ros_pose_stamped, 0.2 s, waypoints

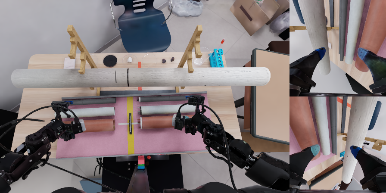R 285 -202 188, 65 17 -74, 75 0 66, 91. L 275 285 185, 65 -18 -74, -75 -1 -66, 91. Camera 145 -3 833, 29 -3 -96, -3 -100 2
right_pose: {position: {x: 0.2853, y: -0.2017, z: 0.1876}, orientation: {x: 0.636, y: 0.682, z: 0.305, w: 0.192}}
right_gripper: {position: 0.0908}
left_pose: {position: {x: 0.2746, y: 0.2849, z: 0.1853}, orientation: {x: -0.639, y: 0.679, z: -0.309, w: 0.188}}
left_gripper: {position: 0.0911}

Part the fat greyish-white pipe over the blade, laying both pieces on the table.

right_pose: {position: {x: 0.3084, y: -0.2240, z: 0.1917}, orientation: {x: 0.616, y: 0.669, z: 0.346, w: 0.233}}
right_gripper: {position: 0.0915}
left_pose: {position: {x: 0.3032, y: 0.2944, z: 0.1903}, orientation: {x: -0.617, y: 0.665, z: -0.352, w: 0.232}}
left_gripper: {position: 0.0914}
